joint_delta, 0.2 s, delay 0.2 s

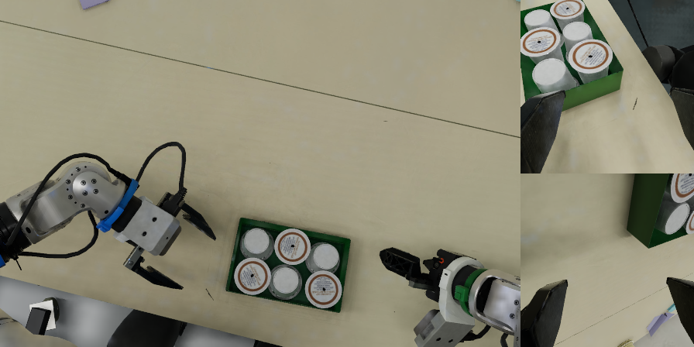R joints -54 -85 47 10 -69 -72 -11, 259 -202 89, 21 52 -83, -17 86 49, 75. L joints -29 71 -39 -18 -40 2 -65, 172 73 89, -23 -83 -52, -97 26 1, 74. Camera 133 -35 846, 23 7 -97, 31 -95 0

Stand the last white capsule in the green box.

R491502498519513493499499 L500500500500500500500501
